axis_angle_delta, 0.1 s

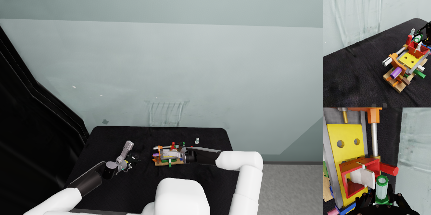R 557 -58 147, 70 20 -69, 69 7 72, 21. L 432 235 177, 66 -42 -62, -54 -84 0, 13. Camera -79 65 1197, 70 2 -71, 5 -100 3

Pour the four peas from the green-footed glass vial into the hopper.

right position: 0.3 -0.5 0.1; rotation: 0.91 0.41 -0.12 6.1; gripper: 0.0
left position: 0.0 0.0 0.0; rotation: -0.86 0.50 0.12 0.1; gripper: 1.3
